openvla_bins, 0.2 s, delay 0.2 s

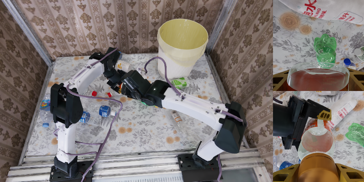R -29 -8 757, -34 -12 93, 90 24 36, 40. L -65 -27 883, 46 46 76, 60 -79 12, 54. Camera 860, -2 -54 -84

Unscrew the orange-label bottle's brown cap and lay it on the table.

128 128 128 156 139 51 0 126 128 132 128 128 128 39
